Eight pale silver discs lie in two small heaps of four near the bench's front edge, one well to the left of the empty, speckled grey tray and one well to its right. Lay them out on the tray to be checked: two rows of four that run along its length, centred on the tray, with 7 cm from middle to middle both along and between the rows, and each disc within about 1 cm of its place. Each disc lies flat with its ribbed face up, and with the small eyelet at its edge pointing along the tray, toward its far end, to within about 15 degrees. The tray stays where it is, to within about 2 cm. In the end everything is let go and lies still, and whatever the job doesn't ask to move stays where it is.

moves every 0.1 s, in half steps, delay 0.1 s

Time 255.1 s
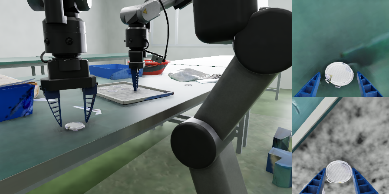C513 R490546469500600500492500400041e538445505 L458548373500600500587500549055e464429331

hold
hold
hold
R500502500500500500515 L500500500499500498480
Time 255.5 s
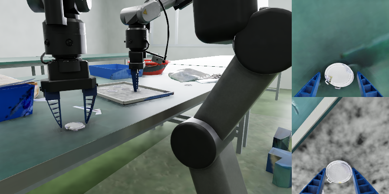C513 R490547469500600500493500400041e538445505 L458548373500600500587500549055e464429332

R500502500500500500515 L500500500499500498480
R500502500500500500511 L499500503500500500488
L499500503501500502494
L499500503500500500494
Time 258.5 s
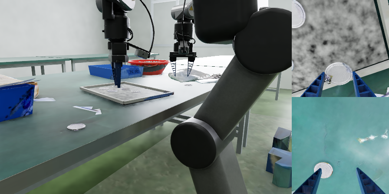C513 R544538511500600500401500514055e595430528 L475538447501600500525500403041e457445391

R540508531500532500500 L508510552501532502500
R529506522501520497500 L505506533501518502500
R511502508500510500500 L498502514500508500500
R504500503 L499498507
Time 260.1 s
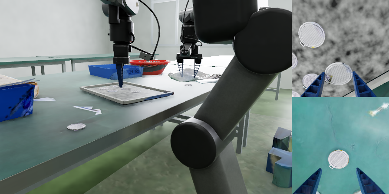C513 R552541517500600500406500535055e601427527 L476540458500600500504500400041e460445401

R502542499 L502522495
R502536499 L502524495
R504528498 L501524497e504502509
R502518499 L503518496e504498507
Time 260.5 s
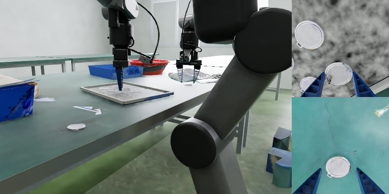C513 R552548517500600500406500535055e599432526 L476544458500600500504500400041e461447401

R502512499 L499510498
R501506502 L500506500
R503504501 L502504499
L501502497
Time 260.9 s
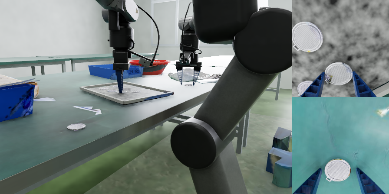C513 R552549517500600500406500535055e598433526 L476546458500600500504500400041e462447402

hold
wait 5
R500500500500500500480 L502502499500502500515
R500500500500500500480 L502504499500502500515
R500500500500500500487 L502502499500500500510
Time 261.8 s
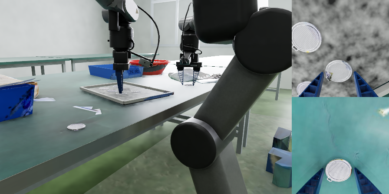C513 R552550517500600500406500535044e598433526 L476546457500600500503500400050e462447402

R500500500500500500494
R500500500500500500494
R500500500500500500494
R500490500500500500504 L500492500
R500478500 L500484500
R497460499500498500500 L497470499
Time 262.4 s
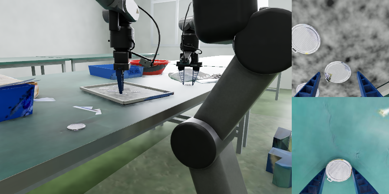C513 R552549517500600500406500535041e599432526 L477545457500600500503500400055e461446402

R493448499500496500500 L496460497
R479446484501484502500 L491458478
R467450470501472502500 L488462457
R447466444500452500500 L480476423
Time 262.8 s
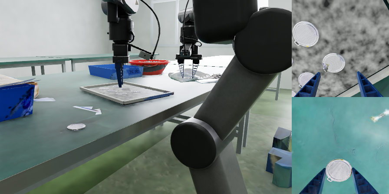C513 R551540514500600500404500528041e598428527 L476538453500600500503500400055e458442397

R434482426500438500500 L478486402
R420492406499426503500 L472498373
R417496401499420503500e413562492 L473500361
R412498396498418501500e398562484 L471502356
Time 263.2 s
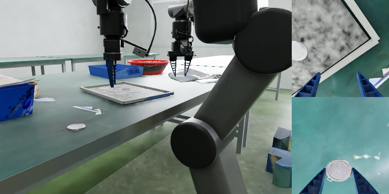C513 R538536499501600500402501481041e587434527 L471536433500600501503501400055e452436379

R410498395498420501500 L473502357
R410500400501420502500 L473504357
R412502399501420502500 L473506357
R417508401500420500500 L474510359
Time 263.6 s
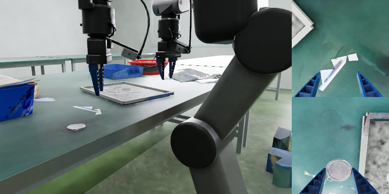C513 R520537478500600500429500429041e565444521 L465536404500600501503501400055e453428354

R419512404500422500500 L475512360e545458397
R430514423501436502500e400492438 L479512381e541466421
R441512436501448502500e416486444 L482512402
R461510461503464501500 L486510436
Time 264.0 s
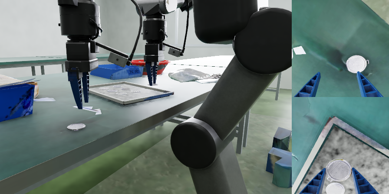C513 R504540459500600499478499402041e544446509 L460539378500600501502501400055e461420335

R474506475502480499500 L491508455
R489504492502492499500 L494504483
R495500498 L496500491
hold
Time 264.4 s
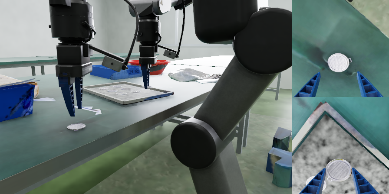C513 R501541455500600500487500401041e538446505 L460540373500600500503500400055e463418332

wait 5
L500502500500492500500
R500502500 L500504500500482500500
R500504500500498500500 L498506501500462500500
R502504499 L497508504500448500500
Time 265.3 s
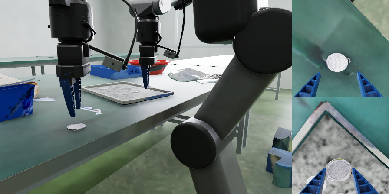C513 R501541456500600500487500401041e538446505 L459540372500600500514500401055e463418332

R502506499500496500500e490486498 L497508504500440500500
R501506497e489484496 L499510503500438500500
R496504502500496500500 L498510501500438500500
R498506501 L499510503500438500500
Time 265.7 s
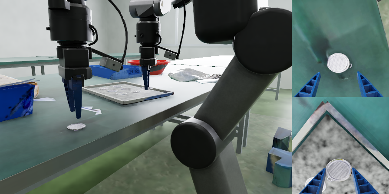C513 R501542456500600500489500401041e536444504 L459542372500600500555500417055e462420333

R500506500 L497512504500438500500
R501508497500496500500 L497512504500442500500
R499508498 L498512501500458500500
R501508497 L498512501500474500500e503520496
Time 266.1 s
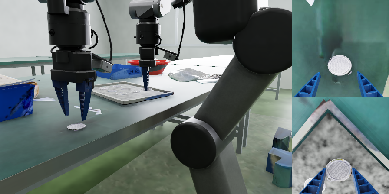C513 R501543456500600501491501400041e536444504 L459544373500600500585500447055e462423333

R499512498 L501520502500488500500e504524498
R501518497 L501528502
R502516499 L500522500
R502510499 L500516500
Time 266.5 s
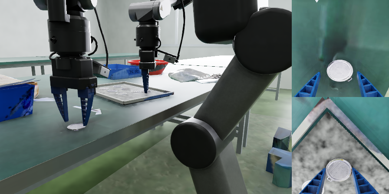C513 R501545456500600501491501400041e536446503 L459547373500600500589500455055e462427333

R499504498 L500508500
L503504501
hold
hold
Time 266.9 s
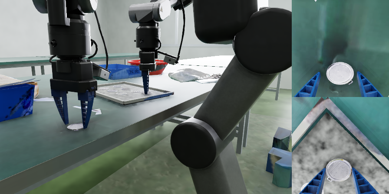C513 R501546456500600501491501400041e536446503 L459549373500600500589500455055e462428333

R502502499498500501515 L500502500500500500479
R502504499498500501515 L500502500500500500479
R503502501500500500511 L500502500500500500488
hold
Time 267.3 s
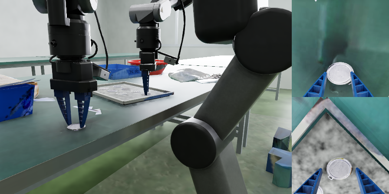C513 R501547455500600500491500400054e537446503 L459549373500600500589500455035e462428333

hold
hold
hold
L500500500500500500521
L500500500500500500521
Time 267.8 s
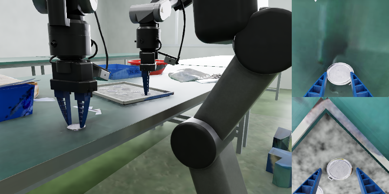C513 R501547455500600500491500400055e537446503 L459549373500600500589500455039e462428333

L502500499500500500512
hold
hold
hold
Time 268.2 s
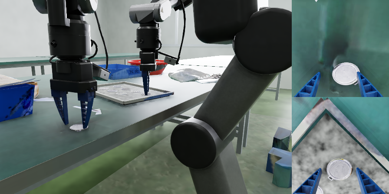C513 R501547455500600500491500400055e537446503 L459549373500600500589501455055e462428333

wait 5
L500502500
L500504500
hold
hold
hold
hold
L500502500500500500480
L500502500500500500480
L498498501500500500487
L496498500
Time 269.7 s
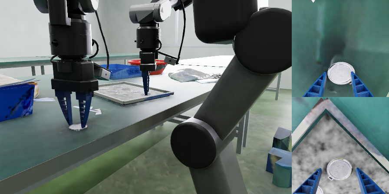C513 R501547455500600500491500400055e537446503 L459549373500600500589500455036e462428333

L496498502
L496498502
L497498504
L497498504
L495498503
L495498503
L495498503
L495498503
L495498503
L495498503
L495498503
L496498502
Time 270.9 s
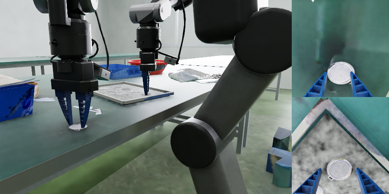C513 R501547455500600500491500400055e537446503 L459549373500600500589500455035e462428333

hold
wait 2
L500492500500500500521
L504486498500500500521
L506488499500500500512
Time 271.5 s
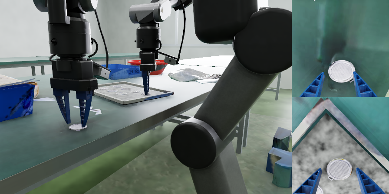C513 R501547455500600500491500400055e537446503 L459547372500600500589500455054e463427333

L506492499
L504496500
hold
hold
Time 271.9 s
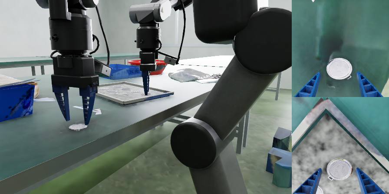C513 R501547455500600500491500400055e537446503 L460546372500600500589500455055e463426332

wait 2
L502510499
L502520499
L503520501
L504514498
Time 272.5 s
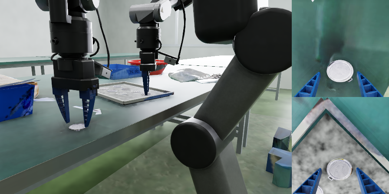C513 R501547455500600500491500400055e537446503 L460548372500600500589500455055e463427333

L502508499
L504504498
L504502500
L504502498
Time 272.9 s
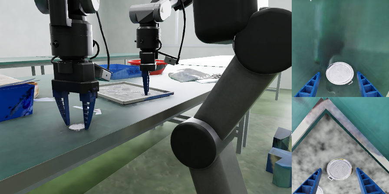C513 R501547455500600500491500400055e537446503 L460549372500600500589500455055e463428333

L504502500
L504502500
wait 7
L500500500500500500480
L500500500500500500480
